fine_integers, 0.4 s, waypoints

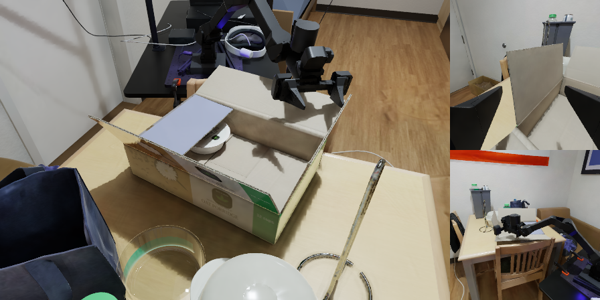R 624 284 182, 98 15 -11, 15 -99 4, 86. Camera 1230 71 562, -76 0 -65, 0 100 -1
62447,28400,18216,-22811,-2177,-20415,8579

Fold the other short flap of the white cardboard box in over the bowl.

63158,28921,18123,-22594,-2276,-20632,8575
